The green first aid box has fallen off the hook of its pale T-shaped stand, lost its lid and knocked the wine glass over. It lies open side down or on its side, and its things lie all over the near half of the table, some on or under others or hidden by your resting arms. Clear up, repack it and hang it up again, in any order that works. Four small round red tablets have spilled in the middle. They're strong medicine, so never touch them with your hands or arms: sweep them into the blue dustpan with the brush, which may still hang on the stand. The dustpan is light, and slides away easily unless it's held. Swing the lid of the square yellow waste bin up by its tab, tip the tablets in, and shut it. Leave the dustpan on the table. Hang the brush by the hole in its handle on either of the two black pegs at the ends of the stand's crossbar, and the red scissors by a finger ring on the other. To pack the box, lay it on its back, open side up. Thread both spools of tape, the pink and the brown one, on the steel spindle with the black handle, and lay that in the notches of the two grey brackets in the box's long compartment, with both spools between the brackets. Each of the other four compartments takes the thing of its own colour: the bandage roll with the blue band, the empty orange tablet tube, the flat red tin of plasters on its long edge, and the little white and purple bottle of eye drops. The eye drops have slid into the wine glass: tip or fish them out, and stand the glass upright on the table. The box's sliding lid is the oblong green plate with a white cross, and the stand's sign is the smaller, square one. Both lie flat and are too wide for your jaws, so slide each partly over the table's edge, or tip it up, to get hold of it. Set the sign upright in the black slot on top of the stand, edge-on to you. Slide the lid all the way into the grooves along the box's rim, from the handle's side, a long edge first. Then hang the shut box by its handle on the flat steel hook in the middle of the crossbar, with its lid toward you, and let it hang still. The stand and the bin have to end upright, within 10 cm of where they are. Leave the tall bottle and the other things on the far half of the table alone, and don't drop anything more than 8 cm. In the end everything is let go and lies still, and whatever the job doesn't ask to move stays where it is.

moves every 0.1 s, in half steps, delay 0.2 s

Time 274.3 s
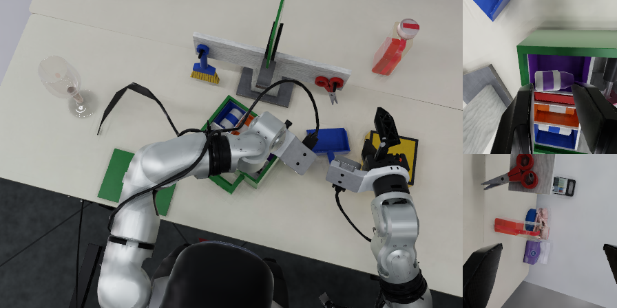C575 R557677308496533594499406533080e568689230 L518716314511598519440521423029e473661288

L494528502
L494524502
L497522503
L497522503
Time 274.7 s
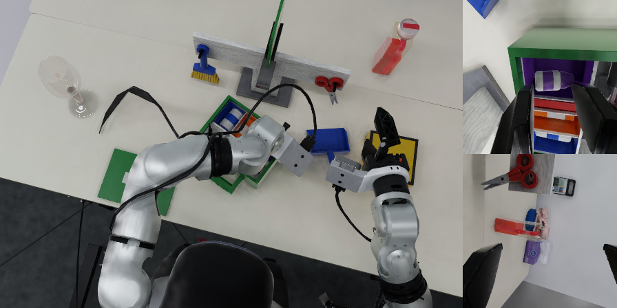C575 R557677308496533594499406533080e568689230 L518720314510598519440522423029e473663288

L496524501
L494518502
L494512502501500502514
L496508501501500502505
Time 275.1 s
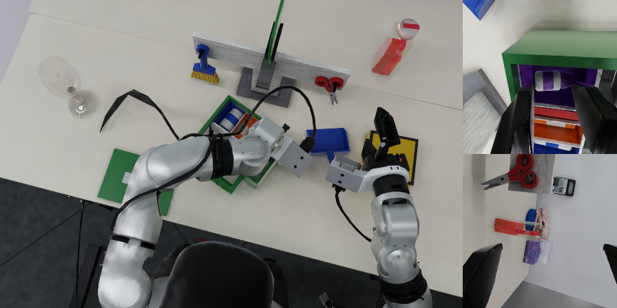C575 R557677308496533594499406533080e568689230 L518722314510598520440522423029e473665288

L496508501
L496508501
L494508500
L496506499
